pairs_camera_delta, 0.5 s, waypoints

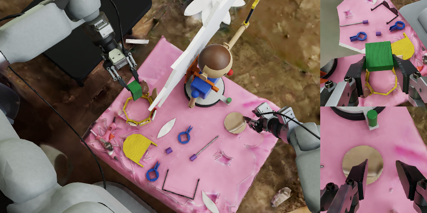R 328 32 1226, -30 -20 93, 82 -55 15, 41. L -87 -68 1065, 41 71 57, -81 58 -13, 34. Camera 1275, 0 -26 -97

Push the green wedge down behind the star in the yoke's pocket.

R: position x=-52 y=-51 z=+16 rotation rx=-1.4 ry=-0.2 rz=-4.3 grip=-1 | L: position x=+40 y=-70 z=+40 rotation rx=-4.2 ry=-2.3 rz=-7.8 grip=-34
